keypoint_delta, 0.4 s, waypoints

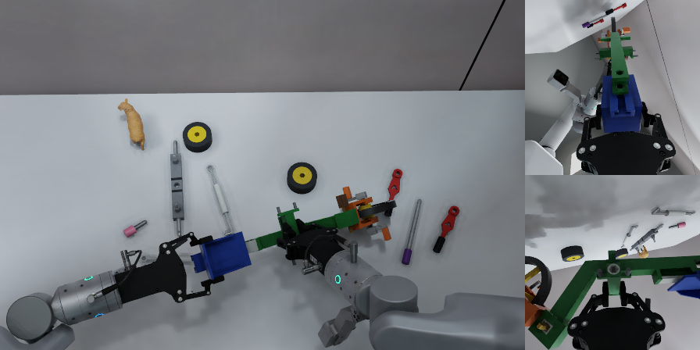R 52 925 356, -44 60 67, -89 -24 -38, 16. L -82 879 288, 94 8 34, -29 -36 89, 54. Camera 1052, 0 90 44, 100 0 0

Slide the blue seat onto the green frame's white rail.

R500500500486496494514504506 L521506509503505489496496509
